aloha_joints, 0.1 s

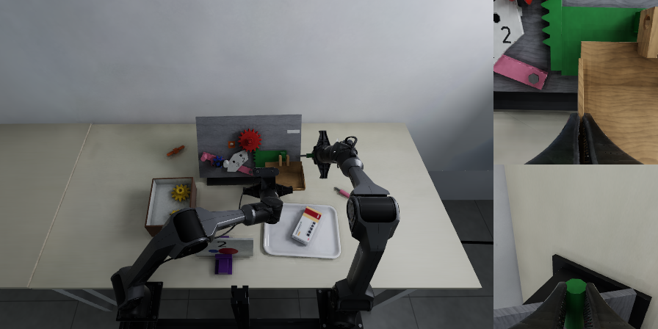R joints 9 112 -77 20 28 71, 490 -257 127, 55 18 -82, -82 -5 -57, 15. L joints -64 131 -96 62 52 -102, 383 -79 104, 79 5 -62, 6 -100 0, 4. Camera -168 -41 1030, 56 3 -83, 4 -100 -1
[-1.123, 2.287, -1.674, 1.075, 0.916, -1.778, 0.04, 0.153, 1.951, -1.340, 0.343, 0.487, 1.240, 0.16]

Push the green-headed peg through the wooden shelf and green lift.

[-1.116, 2.293, -1.682, 1.088, 0.911, -1.785, 0.00, 0.151, 1.948, -1.340, 0.350, 0.479, 1.238, 0.00]
